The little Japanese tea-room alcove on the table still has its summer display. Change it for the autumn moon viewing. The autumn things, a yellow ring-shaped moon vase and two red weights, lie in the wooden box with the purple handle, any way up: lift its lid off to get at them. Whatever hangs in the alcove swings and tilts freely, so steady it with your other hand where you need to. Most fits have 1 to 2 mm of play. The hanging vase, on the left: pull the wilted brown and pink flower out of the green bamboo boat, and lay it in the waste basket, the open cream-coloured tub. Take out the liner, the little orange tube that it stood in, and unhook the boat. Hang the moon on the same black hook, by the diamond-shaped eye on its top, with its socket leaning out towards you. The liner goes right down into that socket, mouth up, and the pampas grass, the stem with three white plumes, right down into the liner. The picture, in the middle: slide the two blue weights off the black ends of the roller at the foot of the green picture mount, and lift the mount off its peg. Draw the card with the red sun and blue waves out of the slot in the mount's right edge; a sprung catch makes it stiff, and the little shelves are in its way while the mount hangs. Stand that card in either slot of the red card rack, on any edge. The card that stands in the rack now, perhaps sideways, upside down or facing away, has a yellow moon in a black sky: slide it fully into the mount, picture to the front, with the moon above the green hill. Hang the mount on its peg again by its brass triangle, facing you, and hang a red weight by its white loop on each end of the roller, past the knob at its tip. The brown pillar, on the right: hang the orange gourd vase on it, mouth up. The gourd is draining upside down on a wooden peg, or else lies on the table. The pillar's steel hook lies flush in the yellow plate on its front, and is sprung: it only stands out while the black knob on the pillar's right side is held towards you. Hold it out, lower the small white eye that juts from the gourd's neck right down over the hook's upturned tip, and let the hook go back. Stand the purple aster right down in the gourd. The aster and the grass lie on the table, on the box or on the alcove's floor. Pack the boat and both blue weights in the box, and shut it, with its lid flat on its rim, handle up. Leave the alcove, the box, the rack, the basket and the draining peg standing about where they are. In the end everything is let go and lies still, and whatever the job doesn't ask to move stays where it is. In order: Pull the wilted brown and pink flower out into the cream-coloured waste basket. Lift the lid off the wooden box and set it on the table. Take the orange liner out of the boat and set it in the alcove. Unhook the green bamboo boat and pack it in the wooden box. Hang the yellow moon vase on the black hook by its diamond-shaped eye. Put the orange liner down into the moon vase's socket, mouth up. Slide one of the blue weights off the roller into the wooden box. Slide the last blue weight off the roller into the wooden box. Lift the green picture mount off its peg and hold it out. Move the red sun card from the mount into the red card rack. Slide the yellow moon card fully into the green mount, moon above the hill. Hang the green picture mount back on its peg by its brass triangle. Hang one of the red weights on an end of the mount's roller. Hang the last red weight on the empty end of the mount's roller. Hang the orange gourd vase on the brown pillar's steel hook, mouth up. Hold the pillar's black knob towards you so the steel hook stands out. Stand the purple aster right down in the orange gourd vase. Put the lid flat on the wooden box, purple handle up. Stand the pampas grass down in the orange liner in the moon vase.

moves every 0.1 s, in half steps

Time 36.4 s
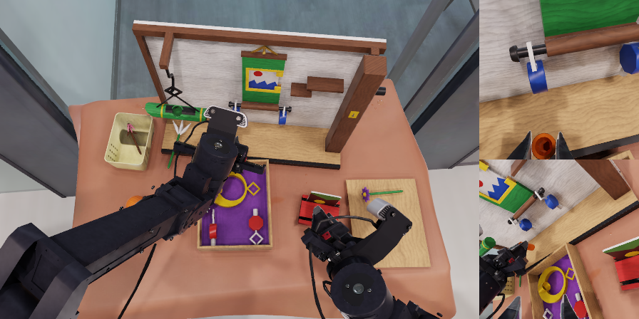C569 R532653286477553581570568475028 L496681333523565573594504466016

L513542511490508501490
L512546507490508501490
L510540504492506502490
L508530506494506502490
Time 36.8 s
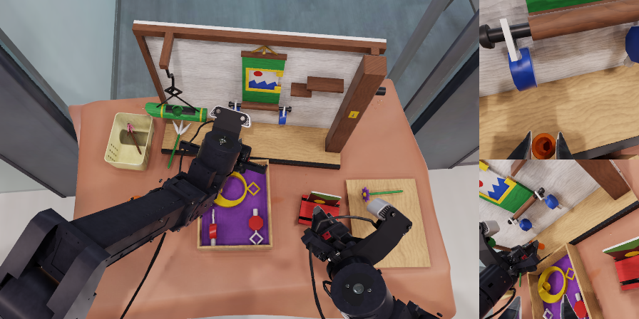C569 R532653286477553581570568475028 L498688335525569568593503463016

L506520504496504502490
L502518500
L500520498
L502518500
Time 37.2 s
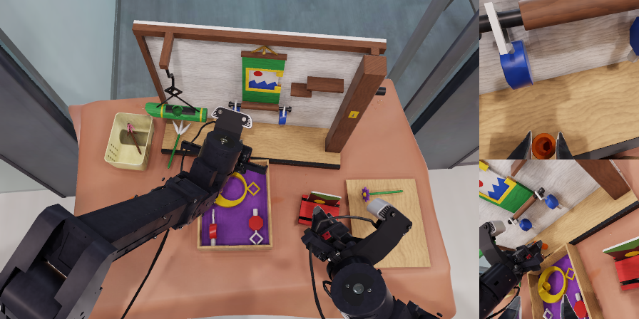C569 R532653286477553581570568475028 L498690336525570568593503463016

L502518500
L502518500
L502516500
L500516498
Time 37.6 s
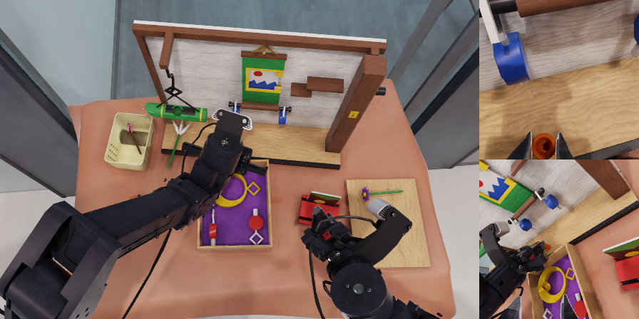C569 R532653286477553581570568475028 L498692336525569568593503463016

L500512498
L500510500
L500508500
L502508500
L502508500
